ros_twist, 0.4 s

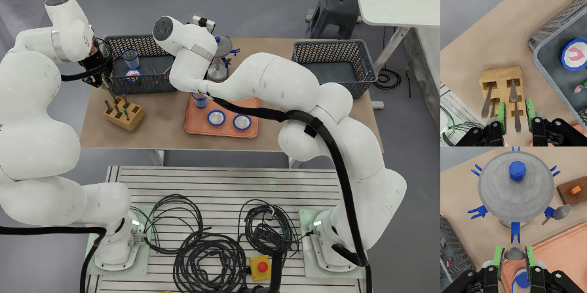R 576 94 170, 45 -26 -85, -49 -87 0, 28. L 470 447 163, -3 -6 -100, 89 -46 0, 27. Camera -226 25 1047, 45 0 -89, 1 -100 1

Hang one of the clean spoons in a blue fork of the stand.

right_twist: {linear: {x: 0.028, y: -0.020, z: -0.005}, angular: {x: 0.00, y: 0.00, z: 0.02}}
right_gripper: {position: 0.000}
left_twist: {linear: {x: 0.000, y: 0.004, z: -0.058}, angular: {x: 0.00, y: 0.00, z: 0.00}}
left_gripper: {position: 0.026}
